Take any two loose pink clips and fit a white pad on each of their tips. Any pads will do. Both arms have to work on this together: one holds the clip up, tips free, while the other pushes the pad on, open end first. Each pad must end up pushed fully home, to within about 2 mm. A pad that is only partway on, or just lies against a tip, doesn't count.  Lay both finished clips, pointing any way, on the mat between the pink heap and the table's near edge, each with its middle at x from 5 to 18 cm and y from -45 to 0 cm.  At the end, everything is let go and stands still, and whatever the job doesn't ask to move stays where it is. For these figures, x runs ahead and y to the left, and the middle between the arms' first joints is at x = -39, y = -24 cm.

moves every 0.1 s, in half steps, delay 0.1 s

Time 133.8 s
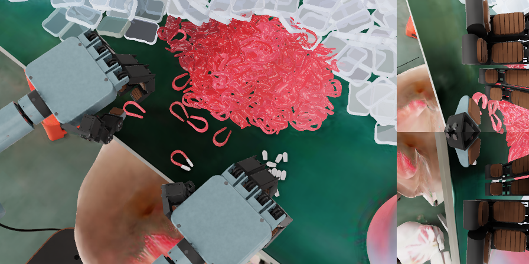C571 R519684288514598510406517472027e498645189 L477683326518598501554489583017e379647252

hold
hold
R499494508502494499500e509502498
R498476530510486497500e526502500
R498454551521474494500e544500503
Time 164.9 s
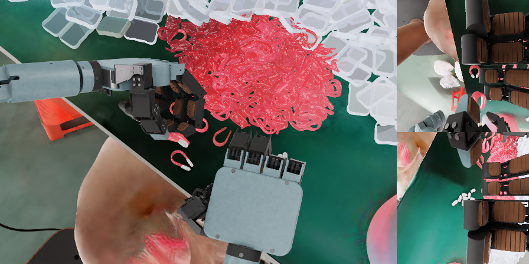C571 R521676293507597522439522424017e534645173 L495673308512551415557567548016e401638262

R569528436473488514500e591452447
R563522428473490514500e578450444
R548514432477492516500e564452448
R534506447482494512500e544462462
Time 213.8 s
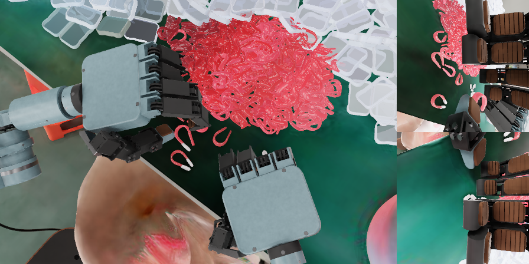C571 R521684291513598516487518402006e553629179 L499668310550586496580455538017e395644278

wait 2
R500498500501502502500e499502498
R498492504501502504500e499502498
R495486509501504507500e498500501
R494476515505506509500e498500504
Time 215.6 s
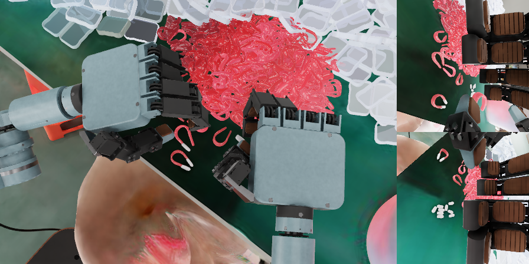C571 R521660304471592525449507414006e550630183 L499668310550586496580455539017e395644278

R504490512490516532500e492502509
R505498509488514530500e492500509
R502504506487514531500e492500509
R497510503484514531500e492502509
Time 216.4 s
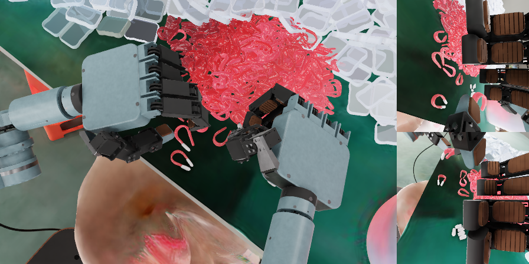C571 R520662306436575517439464430006e546630187 L499668310550586496580455539017e395644278

R476528489482504525500e492502506
R471528487482502525500e492502506
R467528485482502522500e494500508
R467524485482502520500e494500508
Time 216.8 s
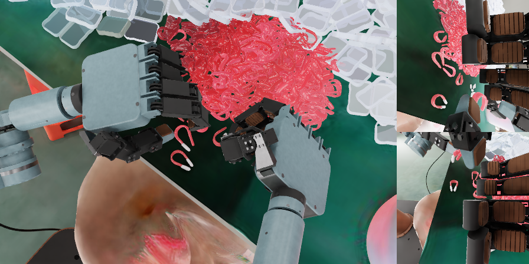C571 R515668304424564509445444438006e545630188 L499668310550586496580455539017e395644278

R469522484484500518500e494500505
R470518486487498516500e495502504
R476516486489498512500e495500504
R477512488490498510500e497500503
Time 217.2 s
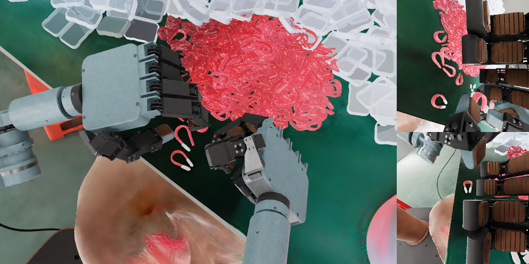C571 R508672301416555502454431445006e544630190 L499668310550586496580455539017e395644278

R482510491492498506500e497500503
R491506495495500504500e498500501
R497504497e500500500
R499502498
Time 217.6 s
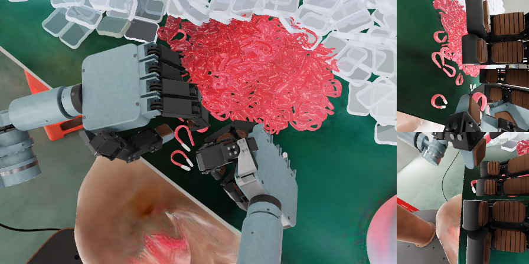C571 R505674300414551499457427447006e543630190 L499668310550586496580455539017e395644278

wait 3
R497500503500496497500e500498503
R492496512505488493500e499492508
R490494516506486492500e500492510
R496498508503492495500e499496506
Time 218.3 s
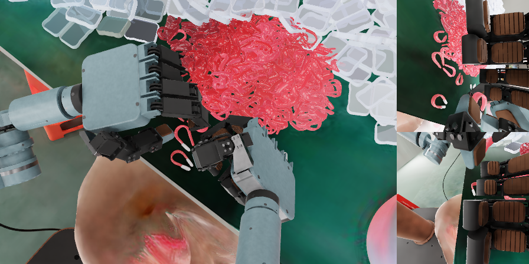C571 R504673301415553496458429443006e543630191 L499668310550586496580455539017e395644278

hold
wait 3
R501498502
R503496503
R501498502
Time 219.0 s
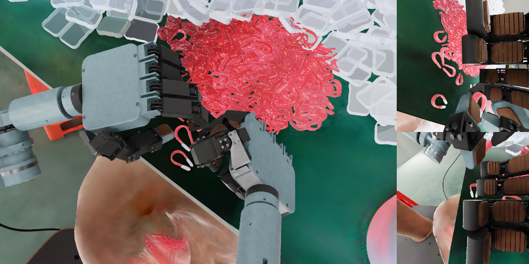C571 R504673302416554494458430442006e543629192 L499668310550586496580455539017e395644278

hold
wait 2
R501500502
R501498504500502500500
hold
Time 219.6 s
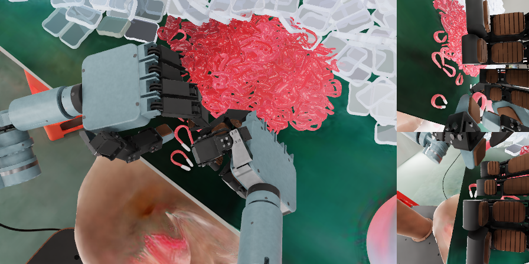C571 R504672302416555494458430442006e543629192 L499668310550586496580455539017e395644278

hold
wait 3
R500498503
hold
hold
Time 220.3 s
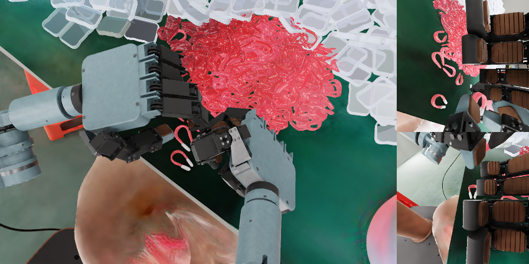C571 R504672303416555495458430442006e543629192 L499668310550586496580455539017e395644278

hold
hold
R498500501
R497498503
R498500501
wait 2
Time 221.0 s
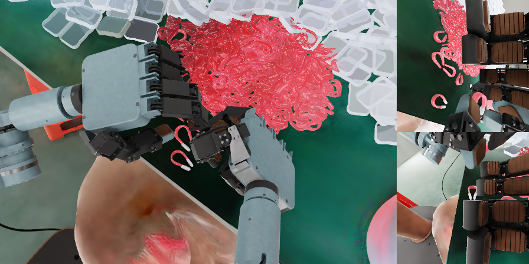C571 R504672303416555495458430442006e543629193 L499668310550586496580455539017e395644278

hold
R500498503
R500498503
R498498504
R498498504
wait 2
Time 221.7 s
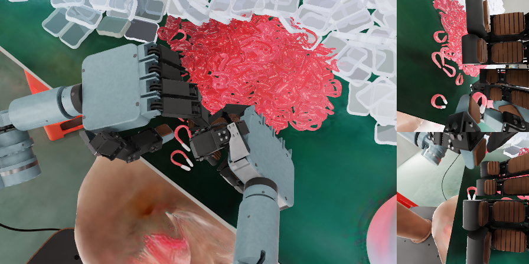C571 R503672304416555495458430442006e542628194 L499668310550586496580455539017e395644278

hold
hold
R501500502
R500500503
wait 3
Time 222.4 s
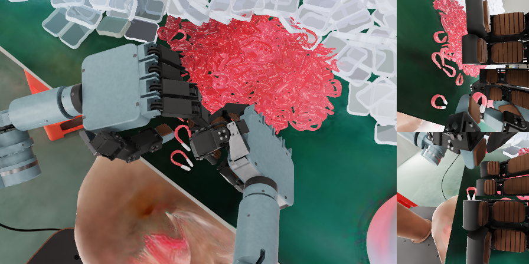C571 R503672304416555495458430442006e542628194 L499668310550586497580455539017e395644278

hold
R498498501
R497496503
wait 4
R502500499499500498516
R503498497499500498516
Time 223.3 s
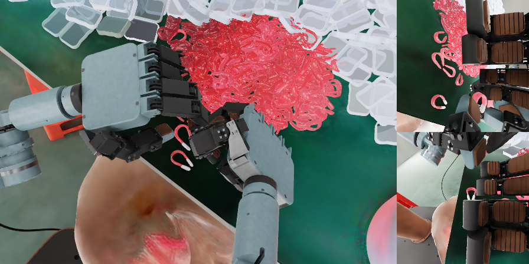C571 R503671305417555495458430442009e542628194 L499668310550586496580455539017e395644278

R503498500500500500507
R504500499
R503498497
R504498499
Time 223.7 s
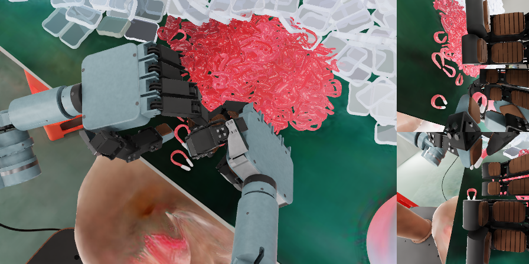C571 R503671305416555495458430442017e542628194 L499668310550586496580455539017e395644278

hold
Re496508495
Re496508495
hold
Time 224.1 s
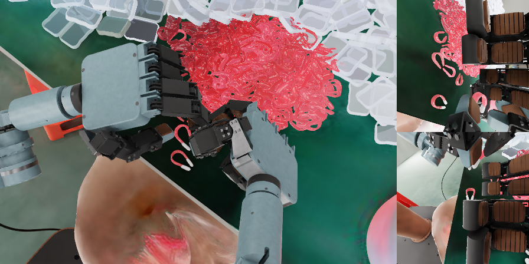C571 R504670305417555495457430442017e543628194 L499668310550586496580455539017e395644278

hold
R509508482e508510481
R523524453e524522450
R525526446501500502500e525520446
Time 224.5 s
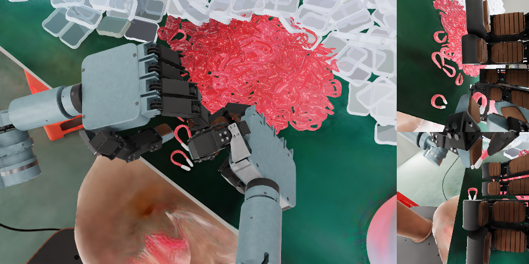C571 R505671302417555494458430442018e543629192 L499668310550586496580455539016e395644278

R516514472e513510469
R505504493
hold
hold
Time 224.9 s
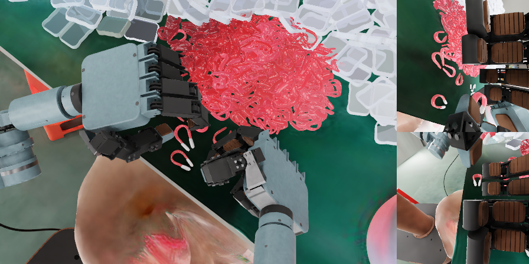C571 R508674296416555495458430442018e546631185 L499668310550586496580455539016e395644278

hold
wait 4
L495506504498502504500e496502501
L481522515497502513500e484510505
L463542530496502521500e470518511
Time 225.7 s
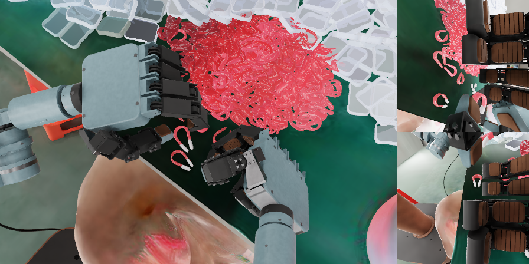C571 R508674296416555495458430442018e546631185 L498669310548588494582458538016e394645279

L446554541493502526500e458524519
L438556551494500531500e452524521
L434552552494498531500e450522520
L438540548493496526500e453520518
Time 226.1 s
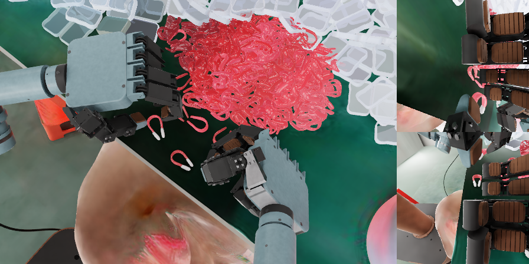C571 R508674296416555495458430442018e546631185 L487680319529595488589478540016e385650282

L449528539495496522500e462514513
L471516524497496513500e478508508
L489506512e491504502
L498502501
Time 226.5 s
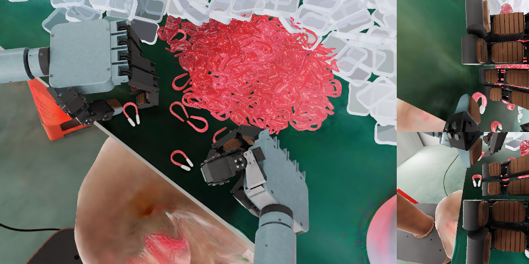C571 R508674296416555495458430442018e546631185 L478685326517598485590491543016e378652284

hold
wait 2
L500502500
L500504500
L500504500
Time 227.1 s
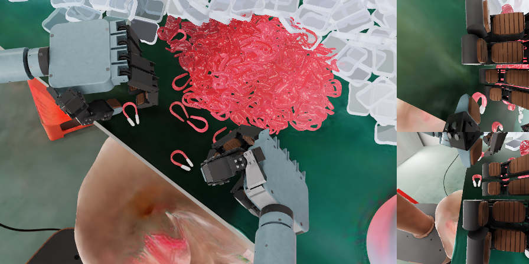C571 R508674296416555495458430442018e546631185 L478685326516598486590491543016e378652284

L500504500
L500504500
L501506502
L501506502
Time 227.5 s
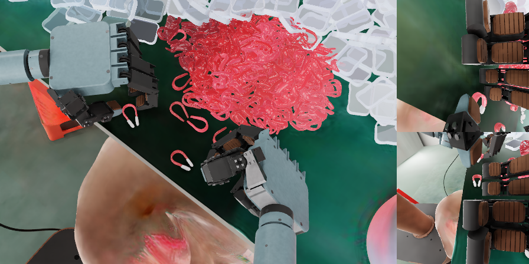C571 R508674296416555495458430442018e546631185 L478686326516598485590491543016e378652284

L500504500
L500504500
L501504502
L500504500
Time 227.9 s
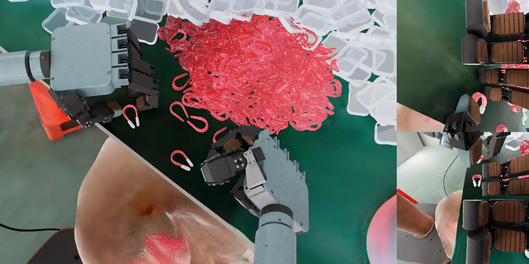C571 R508674296416555495458430442018e546631185 L478687326516598485590491543016e379652285

hold
hold
hold
hold
L501498502502500499519
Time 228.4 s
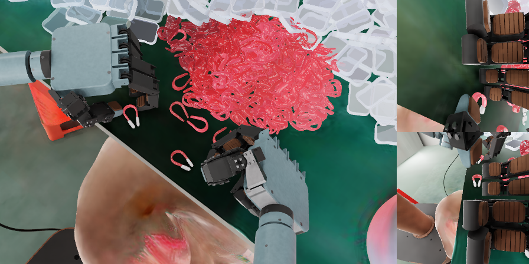C571 R508674296416555495458430442018e546631185 L478688326516598485590491543016e379652285

L500496500502500499519
L499476498500500500508
L499458498
L499474498
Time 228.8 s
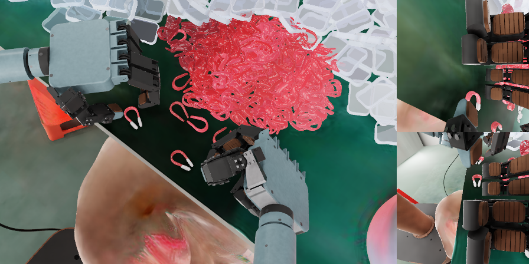C571 R508674296416555495458430442018e546631185 L478684326517597485590491543030e378652284

L498494501
hold
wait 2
L495494504e494502502
L479476512e480506504
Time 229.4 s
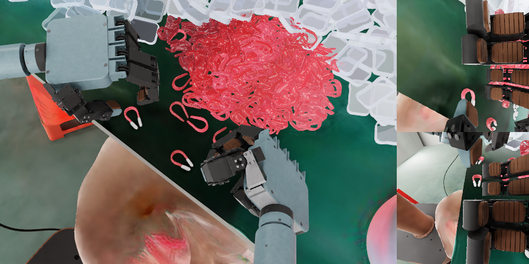C571 R508674296416555495458430442018e546631185 L478681326517598486590491543031e377653284

L465456518e467510507
L459448516e458510506
L462452508e461510506
L476468502e474506503
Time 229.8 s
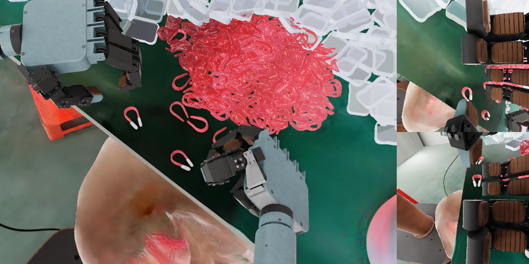C571 R508674296416555495458430442018e546631185 L471672329517597485590491543031e371655285

L490488500e490502500
L498500501
hold
hold
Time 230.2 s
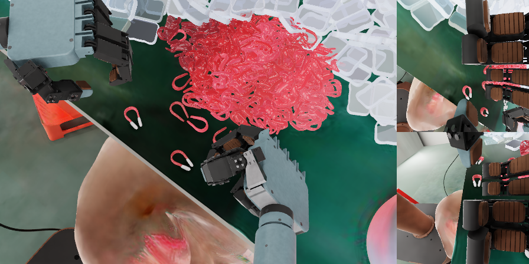C571 R508674296416555495458430442018e546631185 L469669329517598486590490543031e368655285

hold
R498496488500500500524
R497492477500500500524
R497490474498500501511
R497490474
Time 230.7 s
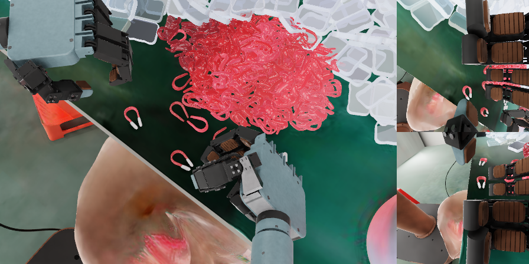C571 R507673294416554495458430442040e547632183 L469669329517598486590490543031e368655285

R500490474
R499492480
R498492481
R497492477
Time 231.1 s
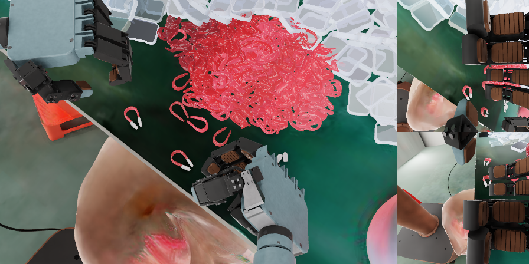C571 R506671289416554494459430442040e549632180 L469669329517598486590490543031e368655285

R498492476
R499492477
R499492480
R499494483
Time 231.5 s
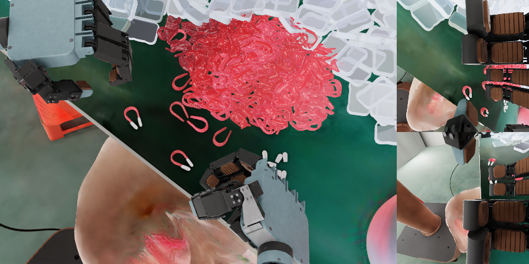C571 R506669284416554494459430442040e551632176 L469669329517598486590490543031e368655285

R500496487
R500496487
R500494487
R498494488
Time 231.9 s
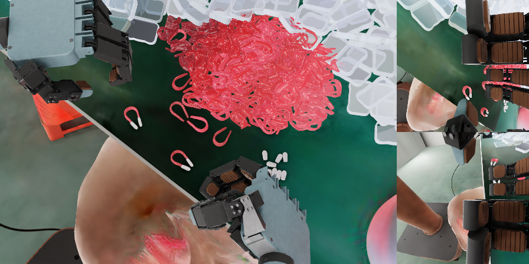C571 R506668281416554494459430442040e552632174 L469669329517598486590490543031e368655285

R498496488
R500498490
R500498490
R498496491
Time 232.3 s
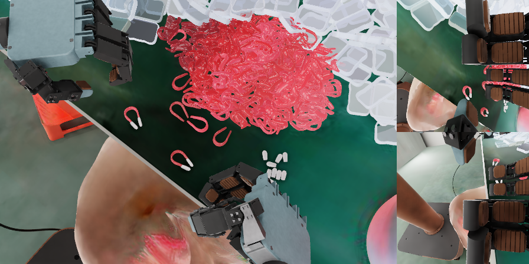C571 R506667278416554494459430442040e552632172 L469669329517598486590490543031e368655285

R499496493
R501498494
R501498494
R501498494
